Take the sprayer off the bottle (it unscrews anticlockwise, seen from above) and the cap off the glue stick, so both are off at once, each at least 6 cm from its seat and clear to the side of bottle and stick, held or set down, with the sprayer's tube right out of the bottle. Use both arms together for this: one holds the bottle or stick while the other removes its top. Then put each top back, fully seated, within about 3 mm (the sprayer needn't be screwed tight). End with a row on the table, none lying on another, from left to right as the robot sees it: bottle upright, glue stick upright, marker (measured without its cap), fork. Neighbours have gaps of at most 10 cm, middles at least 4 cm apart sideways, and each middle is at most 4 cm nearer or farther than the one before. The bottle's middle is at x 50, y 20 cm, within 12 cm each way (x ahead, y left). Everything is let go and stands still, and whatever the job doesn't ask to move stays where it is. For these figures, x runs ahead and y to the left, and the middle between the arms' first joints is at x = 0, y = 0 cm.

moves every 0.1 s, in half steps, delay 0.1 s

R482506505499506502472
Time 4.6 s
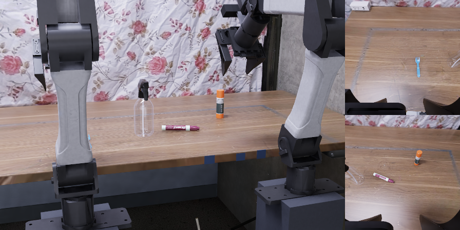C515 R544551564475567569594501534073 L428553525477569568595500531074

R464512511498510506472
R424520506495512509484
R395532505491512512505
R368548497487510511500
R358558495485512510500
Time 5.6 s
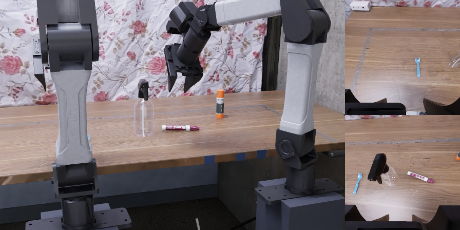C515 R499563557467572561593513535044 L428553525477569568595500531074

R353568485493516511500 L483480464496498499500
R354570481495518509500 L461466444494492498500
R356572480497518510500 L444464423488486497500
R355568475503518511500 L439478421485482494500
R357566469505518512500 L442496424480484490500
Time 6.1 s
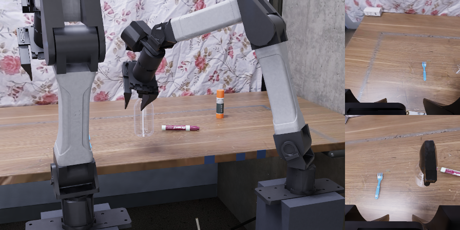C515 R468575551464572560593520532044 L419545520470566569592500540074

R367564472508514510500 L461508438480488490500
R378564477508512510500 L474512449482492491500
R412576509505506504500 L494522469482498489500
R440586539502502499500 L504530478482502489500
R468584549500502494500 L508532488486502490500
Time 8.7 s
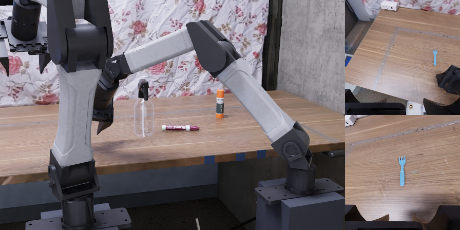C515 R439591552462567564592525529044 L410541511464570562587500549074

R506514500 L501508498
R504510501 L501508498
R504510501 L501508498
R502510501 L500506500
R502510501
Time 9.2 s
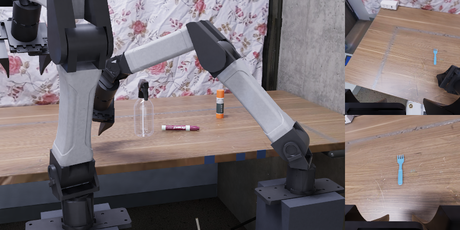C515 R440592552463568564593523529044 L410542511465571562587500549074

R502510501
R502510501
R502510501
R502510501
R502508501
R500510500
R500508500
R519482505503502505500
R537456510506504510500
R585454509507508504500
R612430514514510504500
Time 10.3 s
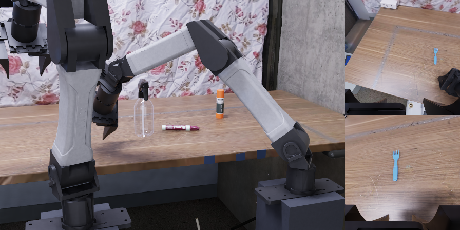C515 R445595550467570563594520528044 L410543511465571561587501549074

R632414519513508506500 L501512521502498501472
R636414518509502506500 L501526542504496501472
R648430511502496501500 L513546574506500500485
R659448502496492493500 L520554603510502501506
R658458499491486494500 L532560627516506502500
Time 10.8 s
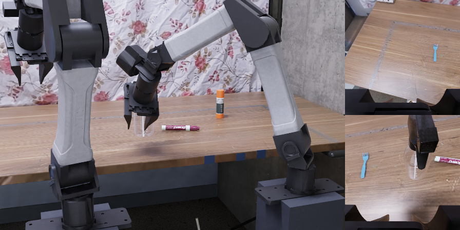C515 R477587551476571566597514521044 L413550515467574558588502547046

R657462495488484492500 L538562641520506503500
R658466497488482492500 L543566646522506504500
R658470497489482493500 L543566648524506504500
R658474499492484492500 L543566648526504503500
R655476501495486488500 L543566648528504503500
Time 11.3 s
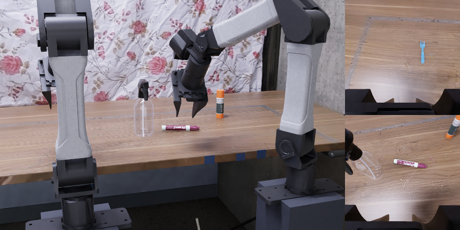C515 R511579556481575563598510518044 L425570537474576559593502537044

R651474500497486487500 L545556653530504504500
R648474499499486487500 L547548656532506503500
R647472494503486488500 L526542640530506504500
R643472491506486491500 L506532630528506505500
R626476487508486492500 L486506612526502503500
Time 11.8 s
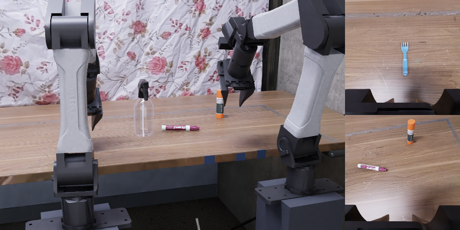C515 R545573560490575565599504511044 L435592557478576561596504529044

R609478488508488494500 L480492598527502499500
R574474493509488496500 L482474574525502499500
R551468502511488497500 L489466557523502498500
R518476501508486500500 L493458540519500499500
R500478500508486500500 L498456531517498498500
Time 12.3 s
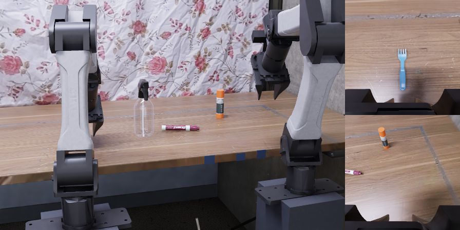C515 R568568561496573568600499506044 L433598565478574563596503529044

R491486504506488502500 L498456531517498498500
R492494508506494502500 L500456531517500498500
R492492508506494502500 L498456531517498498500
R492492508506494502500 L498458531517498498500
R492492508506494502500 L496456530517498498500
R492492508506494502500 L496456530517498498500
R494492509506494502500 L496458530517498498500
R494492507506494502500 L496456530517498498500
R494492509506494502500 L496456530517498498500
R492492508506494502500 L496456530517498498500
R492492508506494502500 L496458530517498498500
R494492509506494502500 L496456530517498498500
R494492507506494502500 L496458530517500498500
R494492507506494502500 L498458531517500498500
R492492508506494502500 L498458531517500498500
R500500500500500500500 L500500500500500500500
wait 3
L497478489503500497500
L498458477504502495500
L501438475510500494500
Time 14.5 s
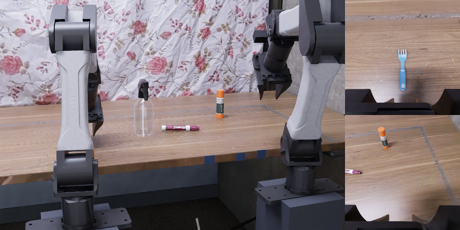C515 R568568561496573568600499507044 L433598565478574563596503529044

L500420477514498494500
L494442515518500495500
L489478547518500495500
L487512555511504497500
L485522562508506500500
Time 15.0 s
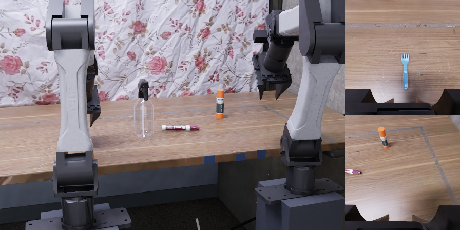C515 R568568561496573568600499507044 L431591564477571567595502530044

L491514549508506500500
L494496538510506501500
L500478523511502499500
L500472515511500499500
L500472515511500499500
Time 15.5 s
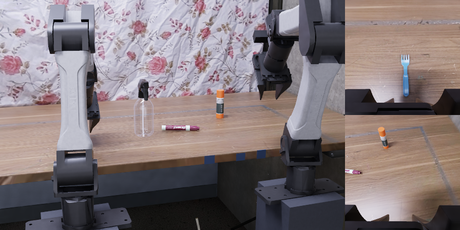C515 R568568561496573568600499507044 L430596567478572566595502530044

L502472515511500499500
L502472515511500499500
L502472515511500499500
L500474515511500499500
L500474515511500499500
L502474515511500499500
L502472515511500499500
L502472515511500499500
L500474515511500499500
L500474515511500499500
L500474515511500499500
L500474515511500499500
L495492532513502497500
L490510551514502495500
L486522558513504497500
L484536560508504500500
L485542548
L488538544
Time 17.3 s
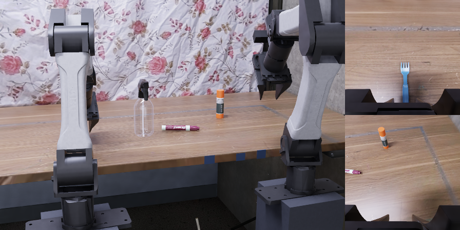C515 R568568561496573568600499507044 L429598573478569569596501530044

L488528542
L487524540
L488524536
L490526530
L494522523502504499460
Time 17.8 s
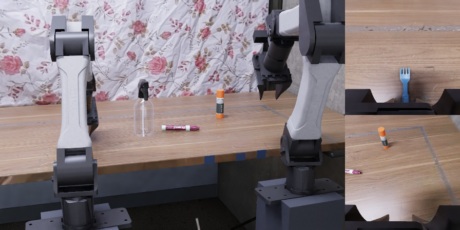C515 R568568561496573568600499507044 L427603579478568570596501529044

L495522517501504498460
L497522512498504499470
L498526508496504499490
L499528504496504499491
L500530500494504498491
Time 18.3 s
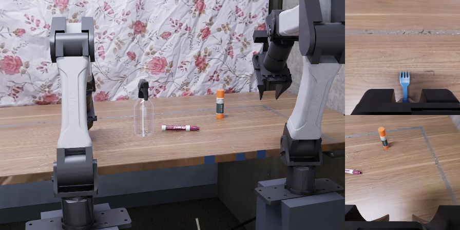C515 R568568561496573568600499507044 L427602581478567571596500529010

L502486494494504498491
L504442486494504498491
L503422488
L502404492500504500491
L501416498
L501442496
L502488492496502499491
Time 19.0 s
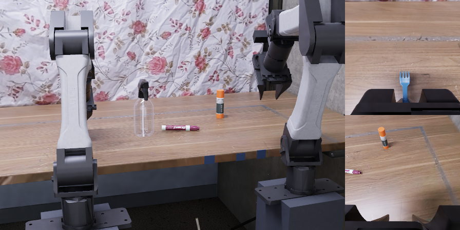C515 R568568561496573568600499507044 L427593581478567571596500529010

L501520490492498498491
L501520490492498498491
L502518492492500498491
L502518492492500498491
L502518492492500498491
L502518492492500498491
L502518492492500498491
L502518492492500498491
L502518492494500498491
L502516494
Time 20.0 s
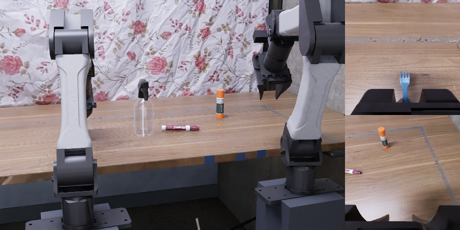C515 R568568561496573568600499507044 L427592580478568571596500529010

L501512496
L501512496
L501512498
L501514496
L501512496
L501514498
L501512498
L501512498
L501512498
L501512496
L518498478497494497491
L534484459497486495491
L566486433495482495491
L598480413494482492491
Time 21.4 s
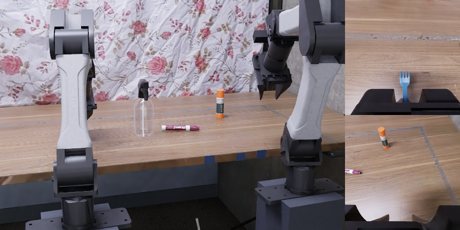C515 R568568561496573568600499507044 L428594577477570568595500532010

L623466399498482491491
L626458393501478490491
L624464389500474492491
L621472392499472496491
L630494411494476500491
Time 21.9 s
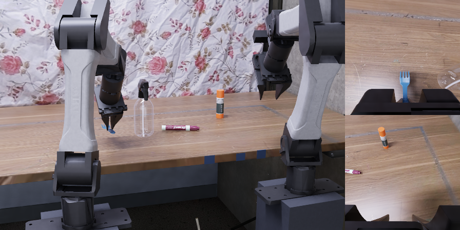C515 R568568561496573568600499507044 L455591559477574563592497538010

L636512427490482506491
L640514457491486510491
L640506486494490513491
L626502539503488511491
L607500564509486511491
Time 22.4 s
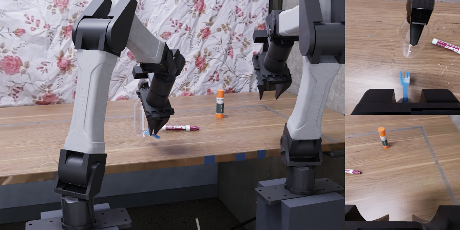C515 R568568561496573568600499507044 L488592551474576559592502539010

L555508588514482508491
L514514595515478506491
L486536573513480506491
L481552555512484503491
L484558529510490503491
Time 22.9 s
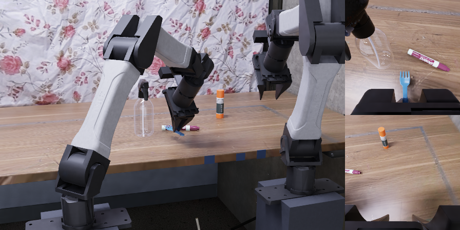C515 R568568561496573568600499507044 L500596566467571562589502545010

L496552522511494499491
L500546515509496498491
L499544510507496498491
L498534508506496500491
L498534501
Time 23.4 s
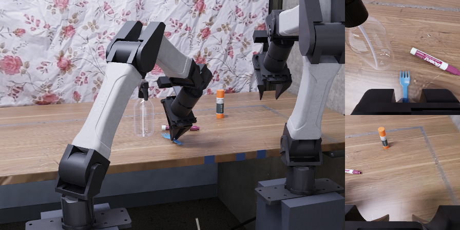C515 R568568561496573568600499507044 L499602568465570563588501547010

L496534499500498500536
L497532497500498500536
L495532495499498502531
L497530495500498500510
L508494477
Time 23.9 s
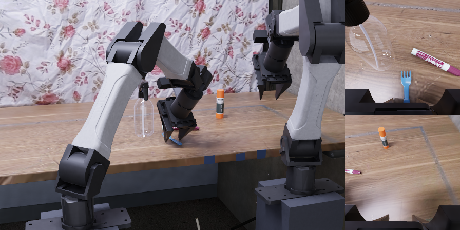C515 R568568561496573568600499507044 L498603569464569563588502548046

L515456459501500496500
L518446451
L523438446
L521442462505502497500
L509454475507500498500
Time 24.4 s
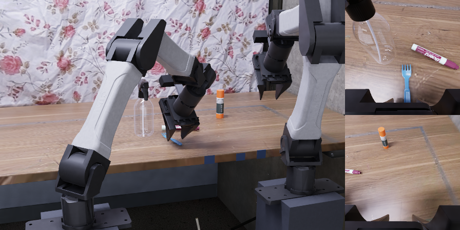C515 R568568561496573568600499507044 L501600564465570562588502547046

L500476494505500497500
L497494503502502499500
L499494504
L501492502
L501492502
L503492503
L503492503
L503492503
L501492502
L501492502
L503492503
L503492503
L503492503
L503492503
L503492503
R493500533514502502511 L494472498504506495500
R487500565526504503511 L485452496504512493500
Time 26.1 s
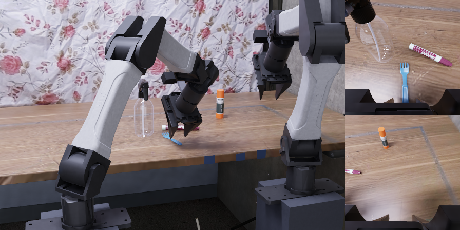C515 R568568561496573569600499507047 L502598563466570563589502546046

R472506604544504506506 L455432482502518492500
R457510629556502507500 L432412475503522490500
R447514643566502508500 L404406465503526490500
R443508655574502510500 L389414457502530494500
R443502655577504513500 L383428451501532496500
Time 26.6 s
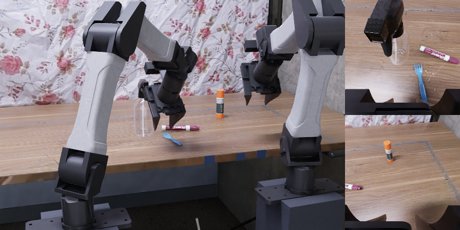C515 R561577577492558581599500510055 L488588556474573563593501537046

R443492650579504513500 L384438448498536499500
R446474645584502510500 L386442446502538501500
R449458642589502508500 L387444444504538501500
R453480628583502508500 L389452435502536501500
R453504618575502508500 L391458427499534502500
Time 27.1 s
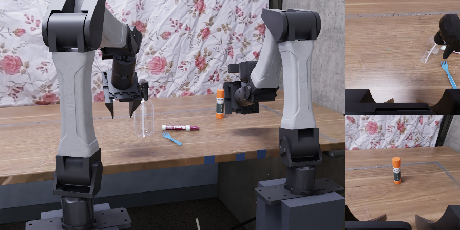C515 R550592601487529595599500513055 L461576544484574565597500524046

R463512612550500505500 L404466433501530502500
R474512609529498502500 L418474434501526502500
R487482594520500501500 L444488445498522501500
R490484574513500499500 L463496455496516501500
R495494540 L488506468494512498500
